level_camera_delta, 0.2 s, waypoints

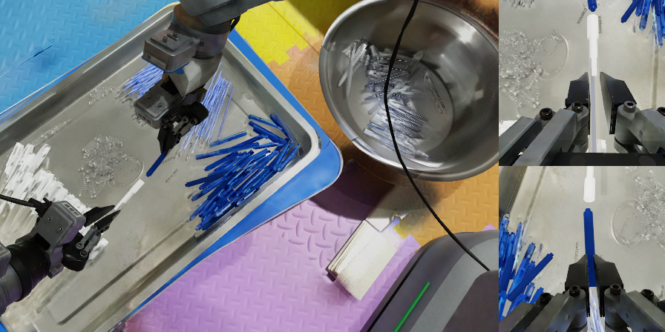R -134 662 197, -32 82 -47, -83 0 56, 7. L -212 659 95, 43 73 53, 78 1 -63, 11. Camera 734, 1 97 25, 100 -1 0

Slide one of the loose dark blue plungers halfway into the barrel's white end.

R495499494500500500493 L500500500500500500489
